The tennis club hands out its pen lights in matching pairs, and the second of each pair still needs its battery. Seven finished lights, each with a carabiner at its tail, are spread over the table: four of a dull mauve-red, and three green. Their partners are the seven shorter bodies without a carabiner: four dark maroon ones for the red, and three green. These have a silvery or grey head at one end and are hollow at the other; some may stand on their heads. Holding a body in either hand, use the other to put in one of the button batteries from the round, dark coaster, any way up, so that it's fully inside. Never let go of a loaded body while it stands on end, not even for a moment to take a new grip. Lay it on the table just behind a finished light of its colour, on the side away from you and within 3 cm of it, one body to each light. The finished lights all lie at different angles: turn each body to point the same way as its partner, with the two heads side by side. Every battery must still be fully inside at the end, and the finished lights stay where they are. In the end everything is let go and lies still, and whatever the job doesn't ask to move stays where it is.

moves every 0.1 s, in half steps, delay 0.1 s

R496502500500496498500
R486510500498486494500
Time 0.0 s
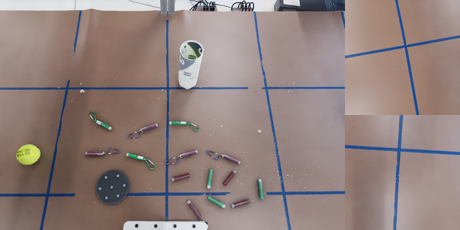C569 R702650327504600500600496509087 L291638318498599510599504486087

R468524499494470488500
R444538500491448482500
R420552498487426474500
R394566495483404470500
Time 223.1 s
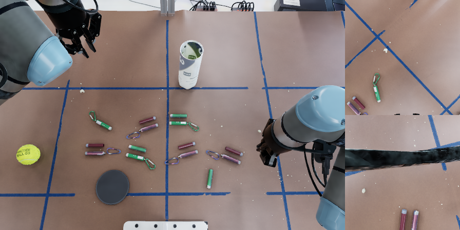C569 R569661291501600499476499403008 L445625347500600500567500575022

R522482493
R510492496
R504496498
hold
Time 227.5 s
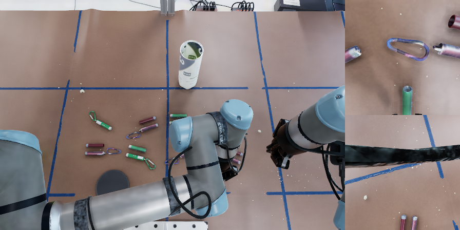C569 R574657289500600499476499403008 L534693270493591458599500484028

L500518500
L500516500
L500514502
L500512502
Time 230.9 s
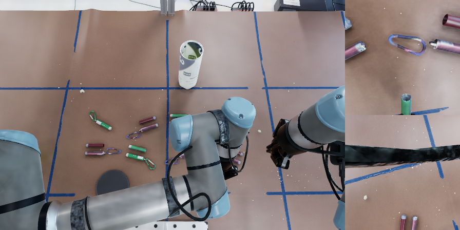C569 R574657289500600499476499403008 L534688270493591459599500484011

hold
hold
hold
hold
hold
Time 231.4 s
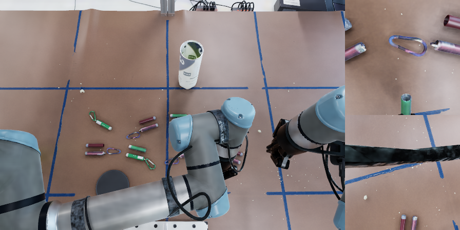C569 R573657289500600499476499403008 L534689270493591459599500484011

hold
R494500510 L492498502500504500490
R489502520 L482500505500508500490
R483502530 L472500509500512500490
R481504539500498500492 L464500513502516500490
R479504543500496500492 L458502517504518500490
R477504545500494500492 L457502519506520500490
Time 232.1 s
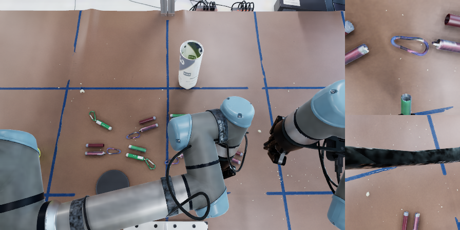C569 R571658293500600499477499403008 L531688271491591460598500479011

R475504545500492498492 L457500521508524498490
R473504543500492498492 L457500523510524498490
R471502543500490498492 L459500523514526496490
R471502541500490500492 L459500525516528496490
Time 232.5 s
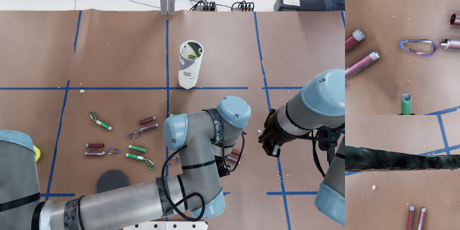C569 R568658297500600499480499402008 L527688273489592463596500471011

R469502539500488500492 L461500527518528493490
R469502539500486500492 L463500527520530493490
R467502537500486500492 L467500525522532491490
R465502535500484500492 L469500527524532489490
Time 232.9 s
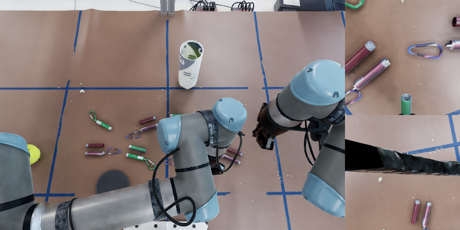C569 R564658302500600499485499401008 L522688278487595473591500458011

R463502533500484500492 L471498531528534485490
R461502531500484500492 L475498533530534483490
R461502527500484500492 L479496535531534479490
R459502525500484500492 L483494536533534477490
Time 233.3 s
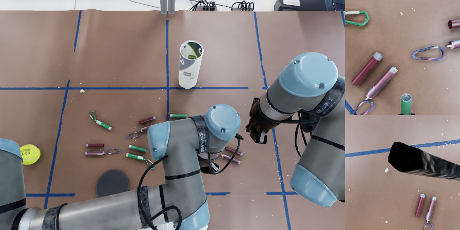C569 R559659306500600499492499400008 L519687282491599486584500446011

R457502523500482500492 L487494538535534473490
R457500521500482500492 L491492538535534471490
R454500517500482498492 L497492538535534469490
R454500513500482498492 L501490536535532469490
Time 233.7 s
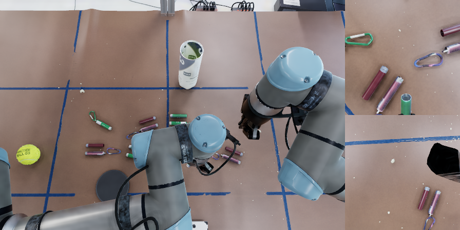C569 R554659308500600499499499400008 L518686287501600501575500434011

R452500509500482498492 L505490534535532467490
R452500505500482500492 L507490534535530465490
R450500503500482500492 L509488532533530463490
R452500501500482500492 L511488532533530461490
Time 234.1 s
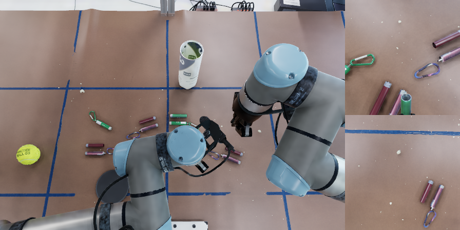C569 R549659309500600499507499400008 L519685292516598514566500425011

R452498497500482500492 L513486530531528459490
R452498495500482500492 L513486528531528459490
R452498491500484500492 L515484526529528457490
R452496491500484500492 L515484526529526457490
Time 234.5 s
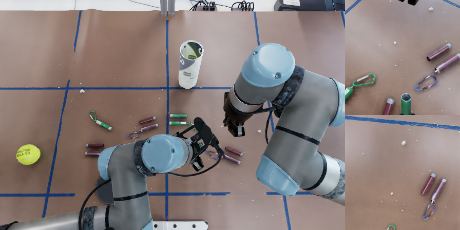C569 R543658309500600499514499401008 L521683296535591524557500418011

R452496489500484498492 L517484526527526455490
R454494487500486498492 L515486526525524455490
R464496489500490498492 L511488520519520465490
R468496489500490500492 L509488520517518468490
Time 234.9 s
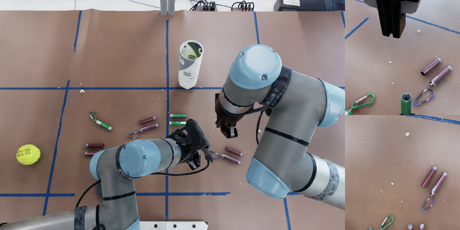C569 R537658308500600499520499402008 L524681298554580528547499412011

R470496489500492500492 L509488518517516470490
R472496489500492500492 L508488516515514472490
R472494489500494500492 L508488516513514472490
R474494489 L506488516513514472490
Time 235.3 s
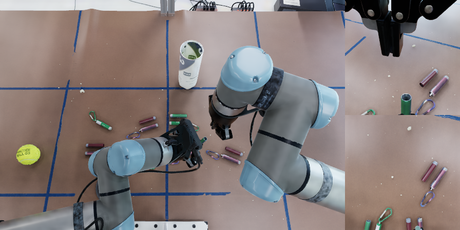C569 R534657306500600500524500403008 L525680300565570529541500409011

R476494491500496500492 L506488516511512474490
R478494491 L504488514511512476490
R480494493500496500492 L504488512509510478490
R482494493 L506486510507510480490
